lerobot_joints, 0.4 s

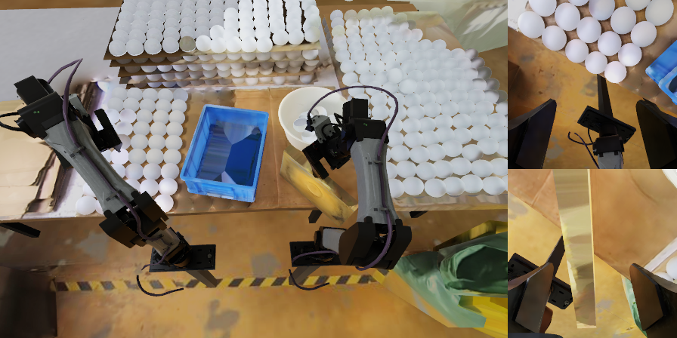R joints -7 69 72 -74 -18 -43, 224 -229 208, 34 26 -90, 62 -79 0, 86. L joints 41 86 110 -87 5 11, 215 405 312, 40 22 -89, 49 -87 0, 87. Camera -180 11 911, 49 -2 -87, -4 -100 1
{"right_j1.pos": -7.4, "right_j2.pos": 69.3, "right_j3.pos": 72.2, "right_j4.pos": -74.2, "right_j5.pos": -17.9, "right_j6.pos": -42.6, "right_grip.pos": 99, "left_j1.pos": 40.8, "left_j2.pos": 85.7, "left_j3.pos": 109.7, "left_j4.pos": -87.5, "left_j5.pos": 5.3, "left_j6.pos": 10.5, "left_grip.pos": 100}

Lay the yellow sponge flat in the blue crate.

{"right_j1.pos": -7.3, "right_j2.pos": 67.0, "right_j3.pos": 68.7, "right_j4.pos": -74.1, "right_j5.pos": -18.5, "right_j6.pos": -44.8, "right_grip.pos": 99, "left_j1.pos": 40.8, "left_j2.pos": 85.7, "left_j3.pos": 109.7, "left_j4.pos": -87.5, "left_j5.pos": 5.3, "left_j6.pos": 10.5, "left_grip.pos": 100}
